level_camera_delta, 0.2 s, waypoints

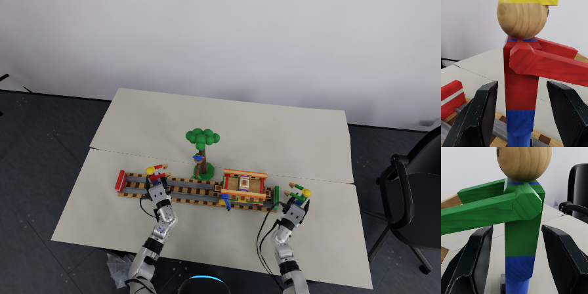R 312 968 330, 58 -1 82, 82 -1 -58, 41. L -235 955 405, -41 -1 91, 91 -1 41, 42. Camera 1073, 1 87 49, 100 -1 0

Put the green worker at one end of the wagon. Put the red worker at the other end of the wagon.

R502500503500501501501 L496500503500499500499
